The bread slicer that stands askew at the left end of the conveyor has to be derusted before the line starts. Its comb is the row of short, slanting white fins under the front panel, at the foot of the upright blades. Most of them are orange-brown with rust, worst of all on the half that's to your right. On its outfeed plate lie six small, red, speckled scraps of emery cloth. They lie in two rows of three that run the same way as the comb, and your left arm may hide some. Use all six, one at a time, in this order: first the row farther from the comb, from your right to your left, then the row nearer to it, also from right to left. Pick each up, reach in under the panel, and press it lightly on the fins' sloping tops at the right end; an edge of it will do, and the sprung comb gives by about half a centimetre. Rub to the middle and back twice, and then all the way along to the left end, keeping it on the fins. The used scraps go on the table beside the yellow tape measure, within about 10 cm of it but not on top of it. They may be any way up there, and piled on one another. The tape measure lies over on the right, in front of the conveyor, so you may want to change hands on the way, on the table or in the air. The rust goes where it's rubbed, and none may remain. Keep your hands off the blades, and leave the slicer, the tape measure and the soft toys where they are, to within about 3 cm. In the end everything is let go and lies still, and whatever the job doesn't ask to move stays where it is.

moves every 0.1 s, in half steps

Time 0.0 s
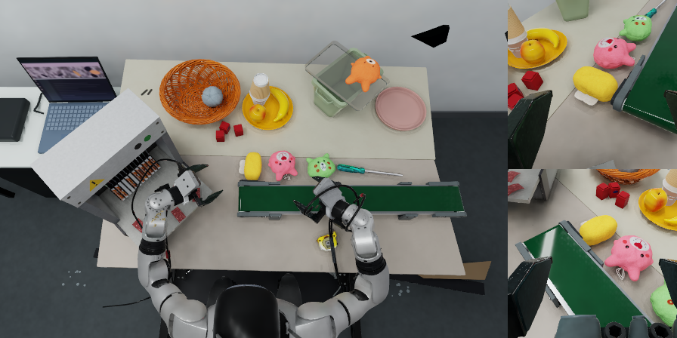C570 R540712310436549559565494576082e579711247 L478718320579534552551511415082e439720255

R514498502500506502500 L488502500494486506500
R530496505500510502500 L476502499486474512500
R542492507500516504500 L470502495482464515500
R544490509502516502500 L468502495482460513500
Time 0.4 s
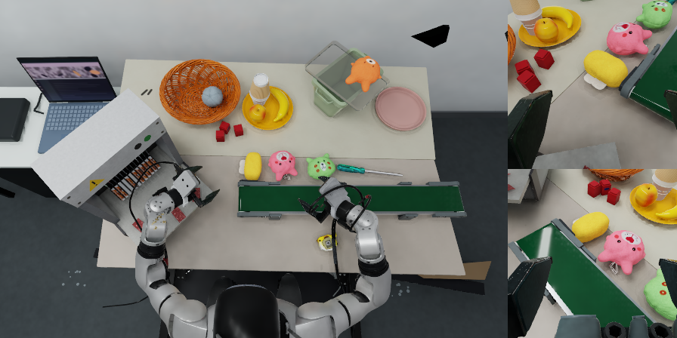C570 R544712311439548563570496572082e579711245 L474719320567543561564509423082e438719255

R544490507502516502500 L470502495484460511500
R546490506502516502500 L466502495486458508500
R546490508502516504500 L468504493486456504500
R546490508502516504500 L470506491488456502500
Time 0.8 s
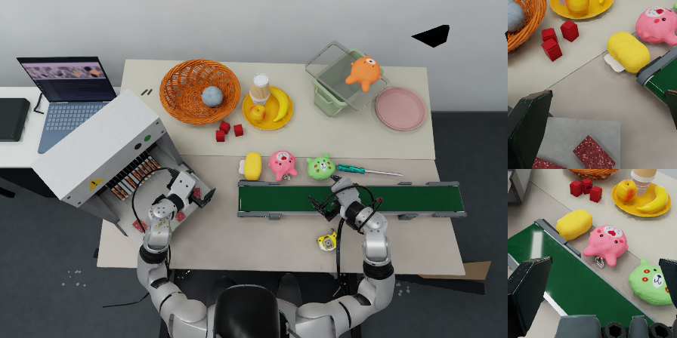C570 R552711312444547568576497565082e580711243 L469720319548551571580506441082e439719256

R546490508502518502500 L470506489492454500500
R546490506502518502500 L468506489494454500500
R546490506502516502500 L479508483496460496500
R548492506500518502500 L487512482496462492500
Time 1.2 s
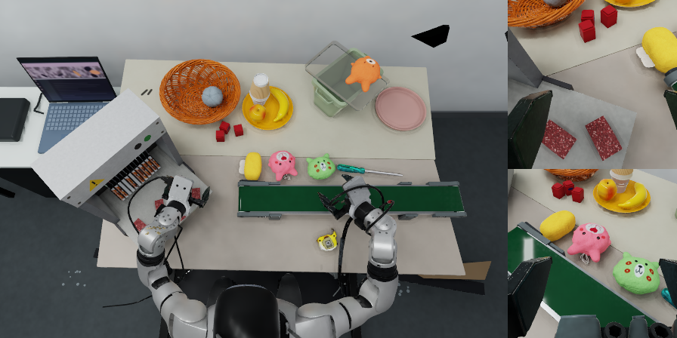C570 R559710313450546573582498557082e581711242 L463721318525553581594507467082e440720256

R546492506502516502500 L487512482502460492500
R546490506502516502500 L485512482508460492500
R546492506502516502500 L483512483514460492500e493530462
R546490504502516502500 L485506482518460493500e497530460
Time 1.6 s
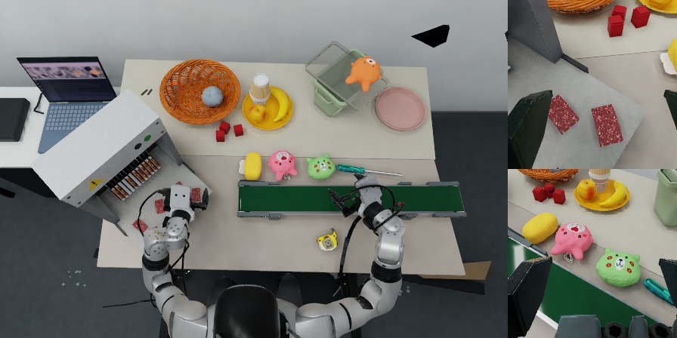C570 R567709314456545578587500549082e581710241 L460724315505549587600503492082e442727252

R542492505502516502500 L491504484520464497500
R538492505502514500500 L496502488520470497500
R532492503502512500500 L490504490518474499500
R522494501502508498500 L492502494510484502500
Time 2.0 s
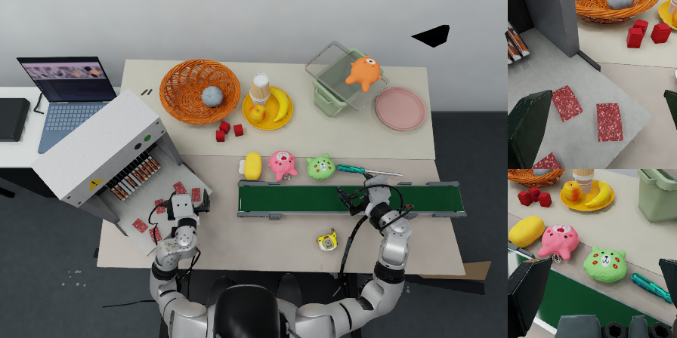C570 R572709315461544581590501543082e581709241 L459725313491539591600500510082e444733247

R518494501502506500500 L494502496508486504500
R518494501500506500500 L496504494508488504500
R522494501500508500500 L496506492510486502500
R520492501502508498500 L498506492512486504500
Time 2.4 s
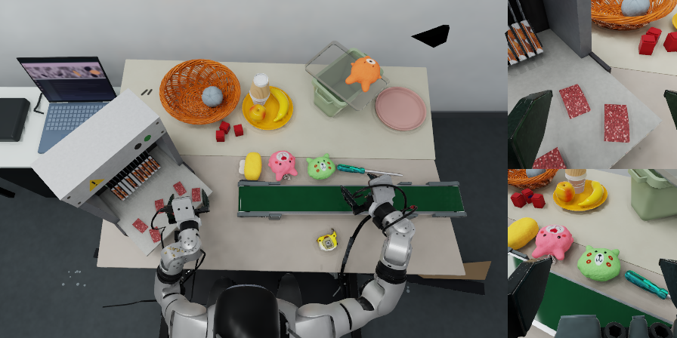C570 R575708315464544582592502540082e582709241 L457726312482535592598500519082e446735245

R520492501502506498500 L500506494512486502500
R514494502 L500502496508492502500
R508494502
R502494500 L504502498
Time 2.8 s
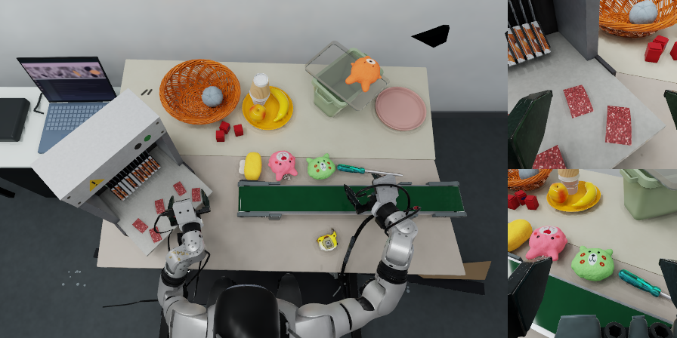C570 R577708316466543583593502537082e582709241 L457726311478530593597499524082e448737243

R500496500 L504504498
L504504498
hold
hold
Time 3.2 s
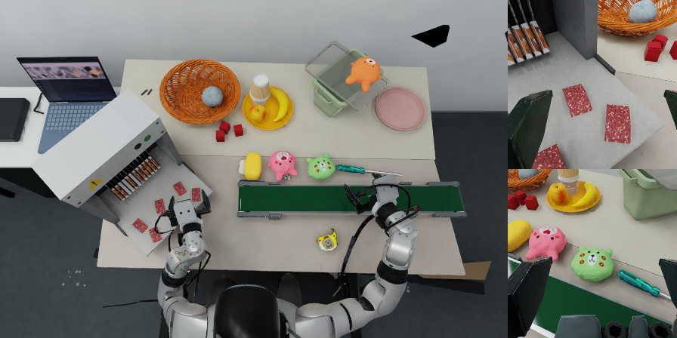C570 R577708316466543583593501537082e582709241 L457726311478530593597500523082e448737243

hold
hold
hold
L504516506492504498466
L508534512484508497466
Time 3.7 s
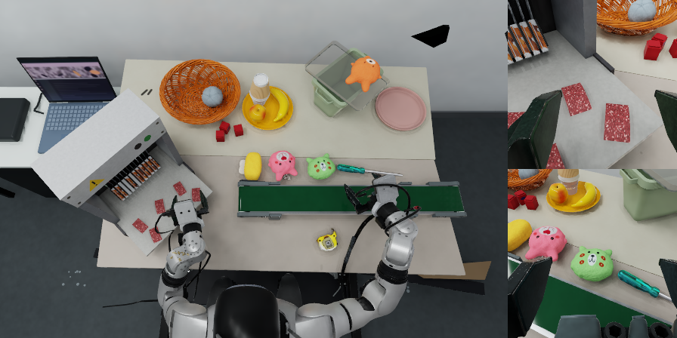C570 R577708316466544583593501537082e582708241 L457728312479532592597500522060e448737243

L513548516476512497481
L515550518474514497500
L515548518474514495500
L515548518474514495500
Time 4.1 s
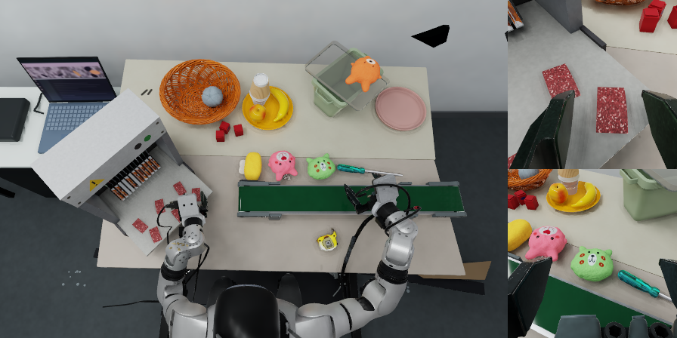C570 R577708316466544583593501537082e582708241 L459736315486546588599501515049e448736245

L510542512482508497500
L506536508492504498500
L502526506
L498522504
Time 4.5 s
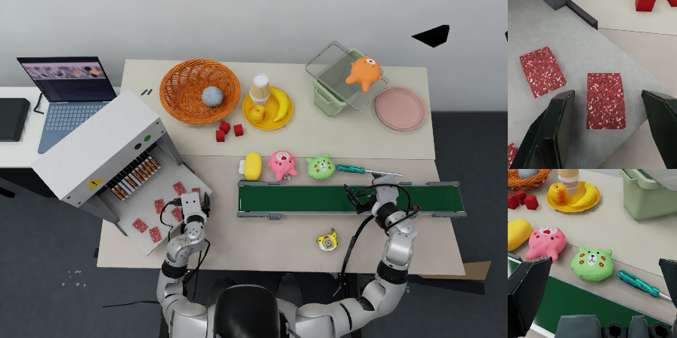C570 R577708316466544583593501537082e582708241 L461742316489550586599500512049e448736245

L498512502500500500460
L498512500498500500460
L502512498496502500466
L504512498494502500475
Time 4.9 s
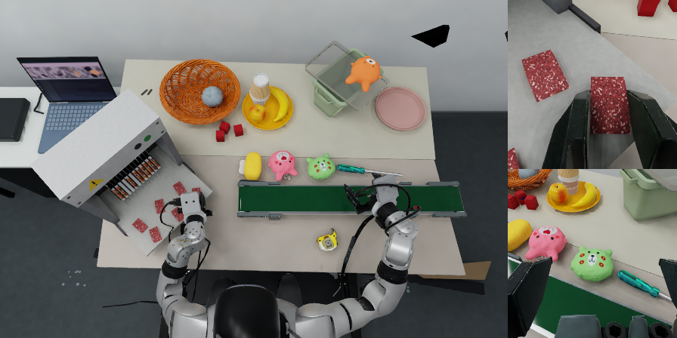C570 R577708316466544583593501537082e582708241 L460742316489549587599500513026e447736244

L502512496494502500475
L502512496494502500475
L502500496
L502488498
L502468506
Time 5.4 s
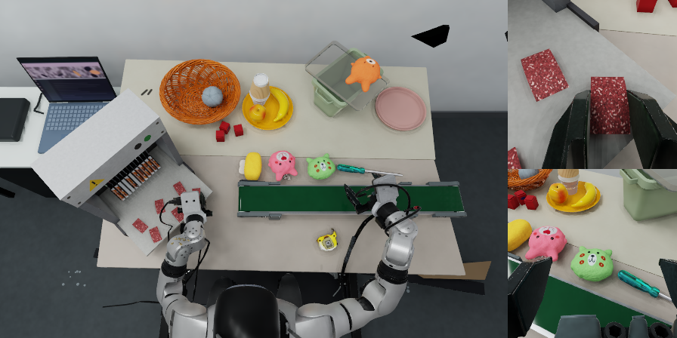C570 R577708316466544583593501537082e582708241 L461741316490552585599501511026e447736246

L498450514
L496456514
L496476508
L496488504
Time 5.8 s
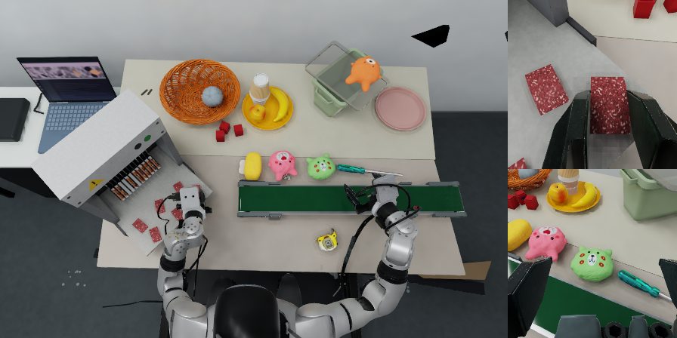C570 R577708316466544583593501537082e582708241 L461737317490553584599501511026e448734250

L498486504506498498490
L498484506506498498490
L498484506506498500490
L498486504
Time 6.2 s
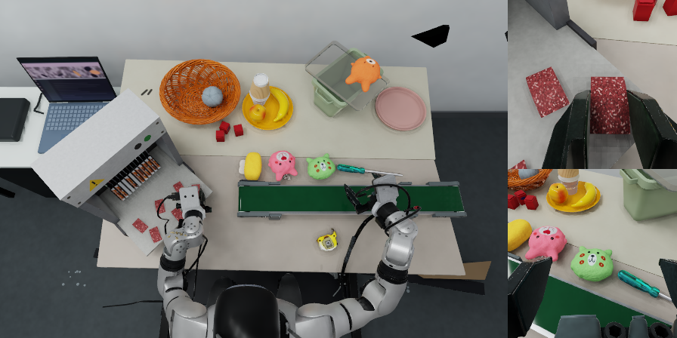C570 R577708316466544583593501537082e582708241 L461737318490552585599501511026e448734250

L498490502
L500492502
L498496502
hold
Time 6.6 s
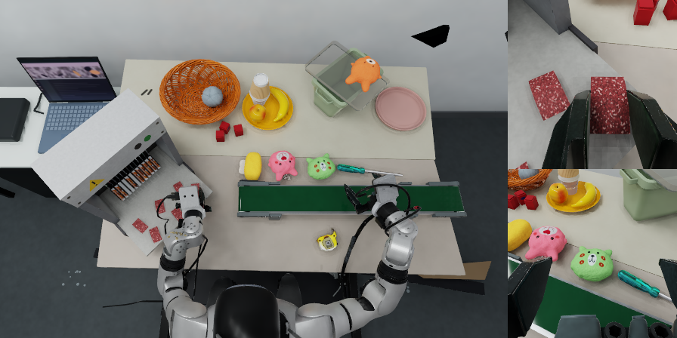C570 R577708316466544583593501537082e582708241 L460736318489551585599501512026e448734250

hold
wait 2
L484496503500486500490
L466492503500470500490
L452490510500460498490
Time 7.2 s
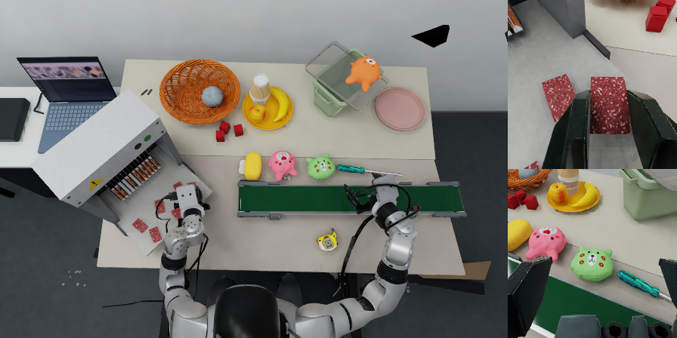C570 R577708316466544583593501537082e582708241 L457734319481550584598501522026e449734252

L448494512498458498490
L443496518498458500490
L441496520498458500490
L439498526498458500490
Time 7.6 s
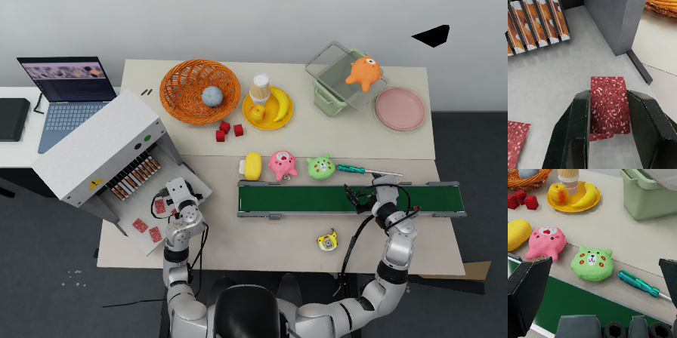C570 R577708316466544583593501537082e582708241 L448732322461550577589500545026e452732256

L437500528498458500490
L441504530498460500490
L451506528498468500490e519480529
L461506525498476500490e519482525
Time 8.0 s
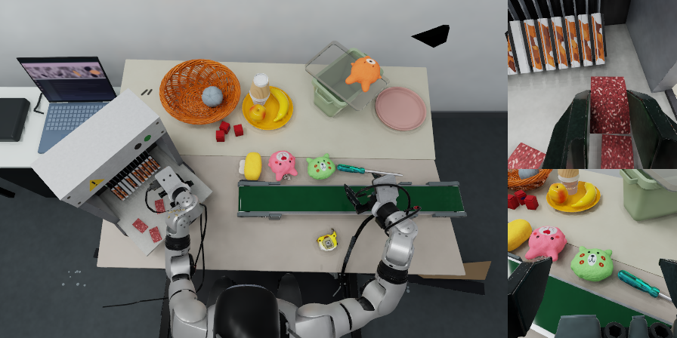C570 R577708316466544583593501537082e582708241 L438732327445551566577500564026e454728261

L474506515498486502490
L478502513498488502490
L487500516498492502490
L487500518500492500490
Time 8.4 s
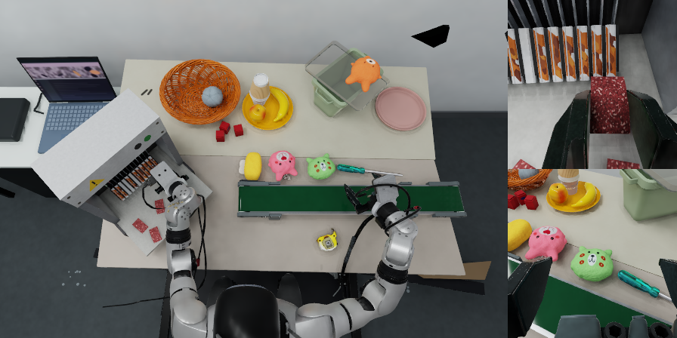C570 R577708316466544583593501537082e582708241 L434732330440551561572500570026e455726263

L488502514500494502490
L488498514500494502490
L490496514
L490496514500496502490
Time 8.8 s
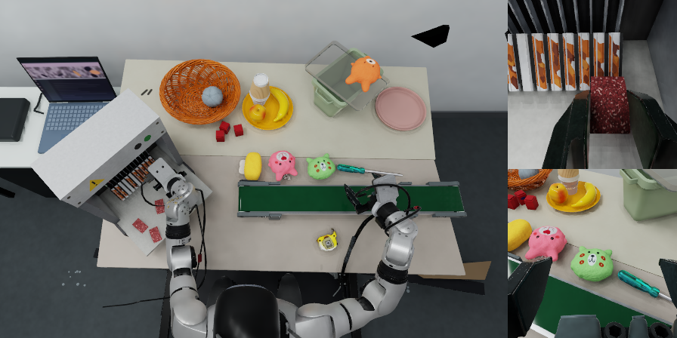C570 R577708316466544583593501537082e582708241 L432733332438552559569500572026e456724265

L492496510
L496496508
L500496504
L502494504
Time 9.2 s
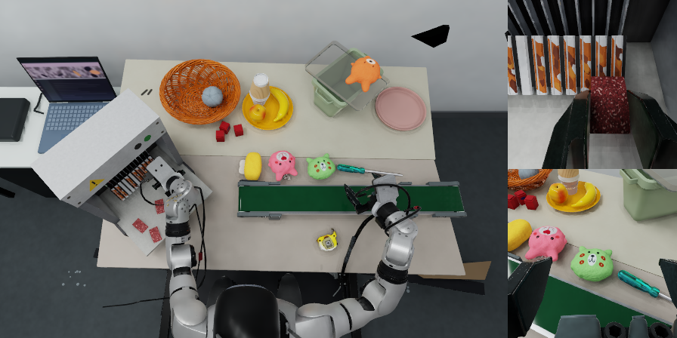C570 R577708316466544583593501537082e582708241 L431733333437552558568500573026e456723266

L502492504
L502492504
L502494502
hold
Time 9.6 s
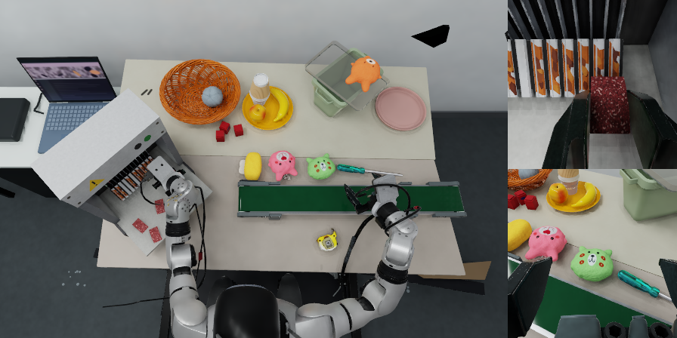C570 R577708316466544583593501537082e582708241 L431733333437551559569501573026e456722266

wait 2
L496502506500498502490
L492506512
L490512514
L490516512
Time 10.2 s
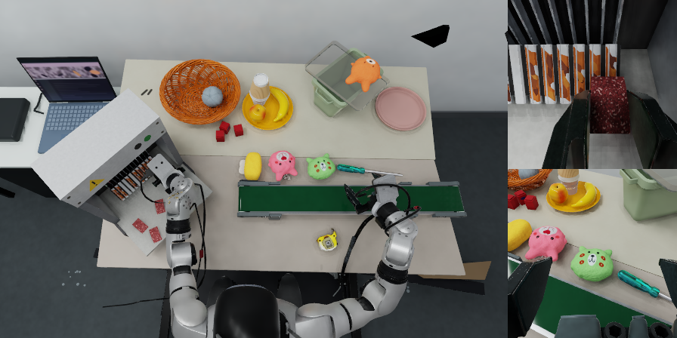C570 R577708316466544583593501537082e582708241 L430733335436551558568501573026e456721266

L488512500
L484506489
L469504469
L458504453
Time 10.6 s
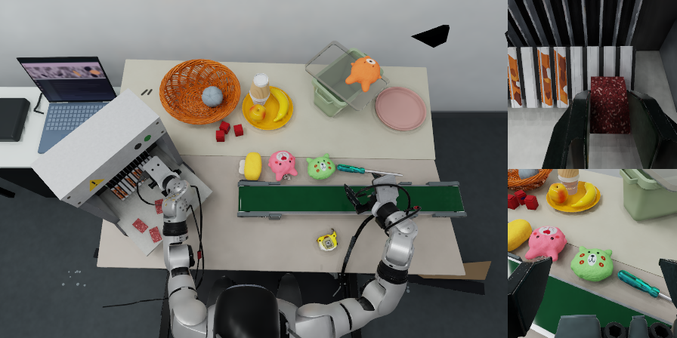C570 R577708316466544583593501537082e582708241 L426734333436550558568502573026e453723264

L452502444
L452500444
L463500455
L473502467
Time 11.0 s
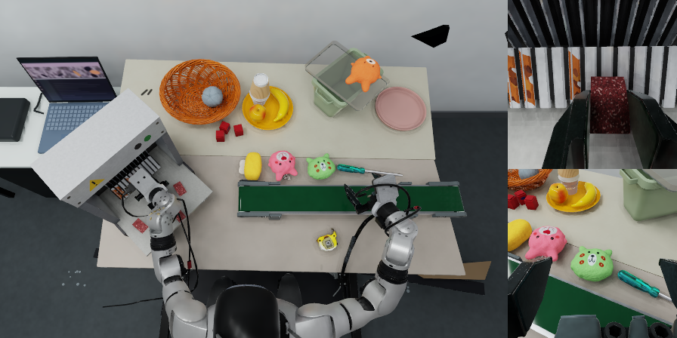C570 R577708316466544583593501537082e582708241 L418734324436550559568502573026e448726258

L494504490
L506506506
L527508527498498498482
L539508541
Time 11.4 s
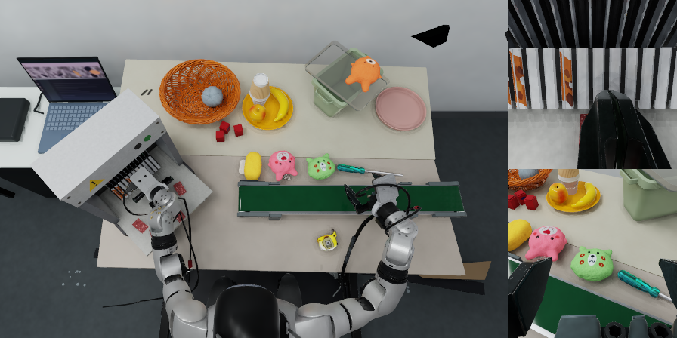C570 R577708316466544583593501537082e582708241 L421733327437550559569500573000e448726260

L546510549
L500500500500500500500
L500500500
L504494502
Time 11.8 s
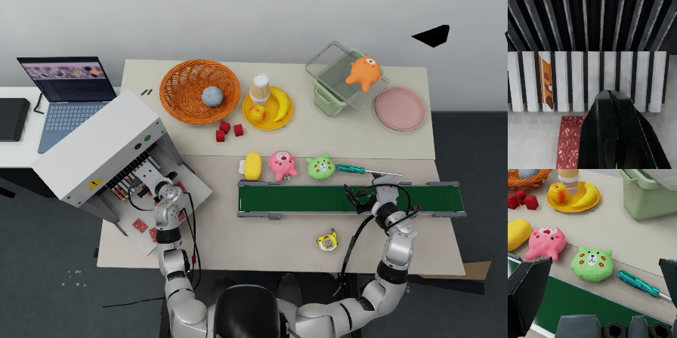C570 R577708316466544583593501537082e582708241 L424732330436549559568500573000e451724262

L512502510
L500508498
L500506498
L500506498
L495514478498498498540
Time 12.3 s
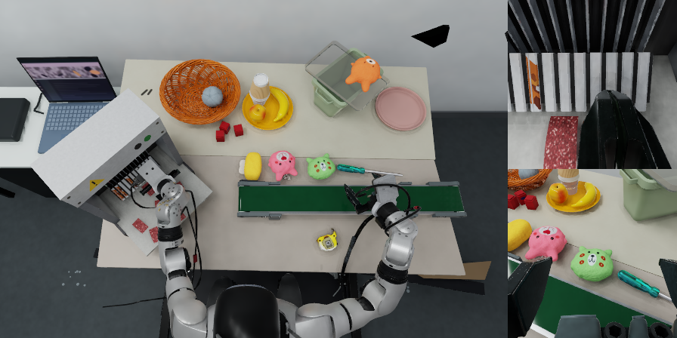C570 R577708316466544583593501537082e582708241 L424733330437550559569500573006e451724262

L491522456496498498540
L490520444498498498536
L490514444500500498516
L493504464500500498505
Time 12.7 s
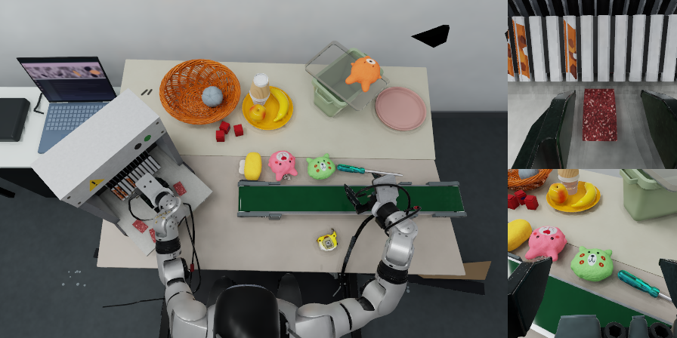C570 R577708316466544583593501537082e582708241 L422737321436551557567502574048e450730257

L498498486
L498508496
L498520498
L498526498
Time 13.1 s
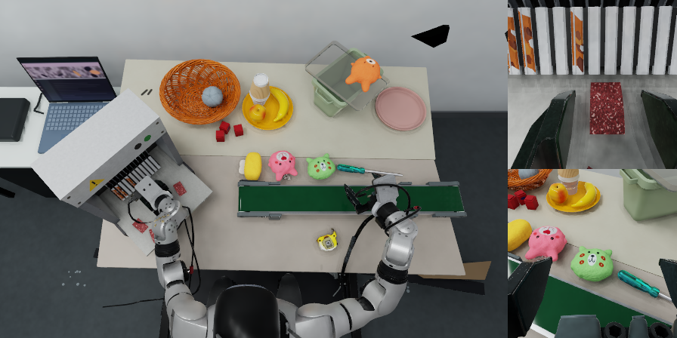C570 R577708316466544583593501537082e582708241 L422738320436551558568501574048e449731255

L498528498
L498528498
L498526498
L498520496500500500460
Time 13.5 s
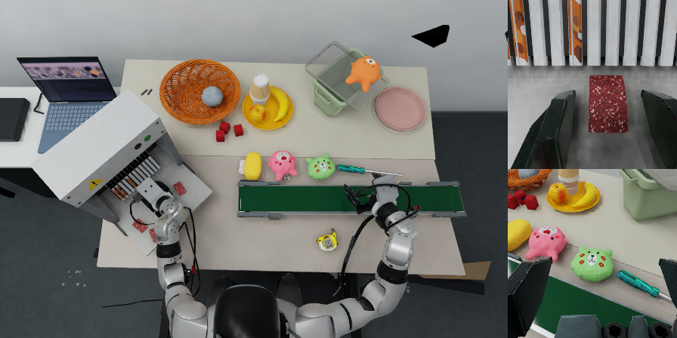C570 R577708316466544583593501537082e582708241 L422741321436551558568500574041e449732254

L500516496498500500460
L500514494496500498467
L502514494496500498475
L502516494496500498475
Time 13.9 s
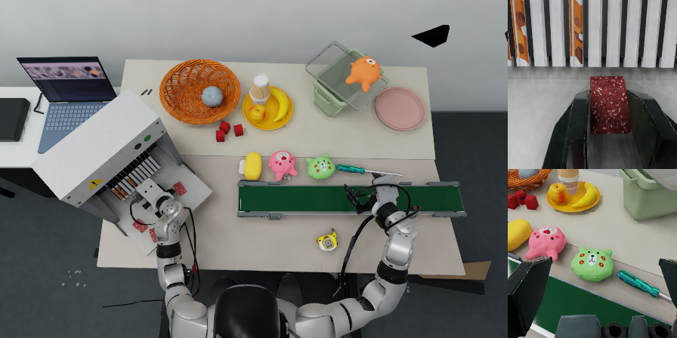C570 R577708316466544583593501537082e582708241 L422741321436550558567500574026e449732253

L502514494496500498475
L508504490
L514492486
L514472486
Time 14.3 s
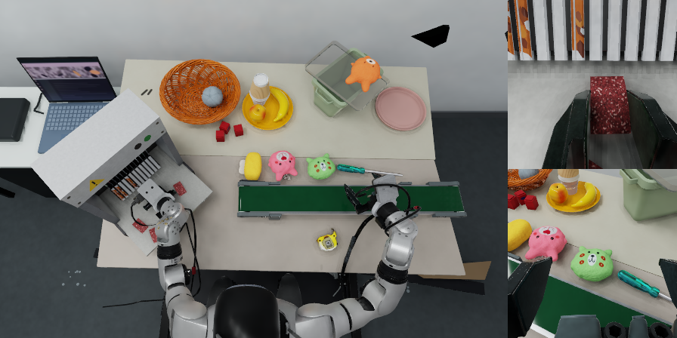C570 R577708316466544583593501537082e582708241 L423741319436551557567502574026e450732253

L512452490
L506456496
L504470502
L500486502
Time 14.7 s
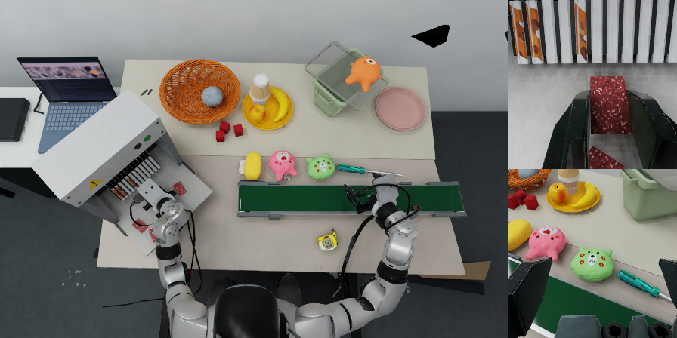C570 R577708316466544583593501537082e582708241 L424737318436553557568503574026e450732254

L500486504
L500486504
L500486504
L498488504
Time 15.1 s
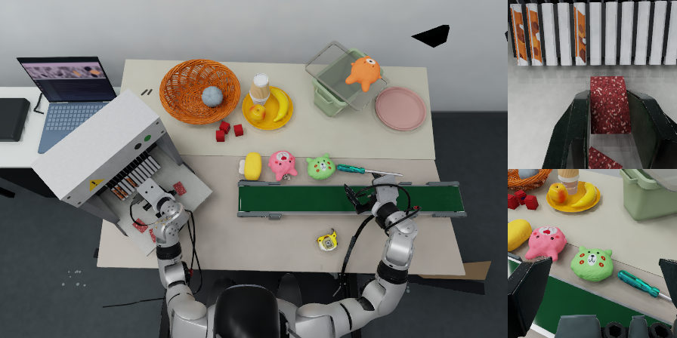C570 R577708316466544583593501537082e582708241 L424736318437552557568502573026e450732255

L498492502
L498496500
hold
hold
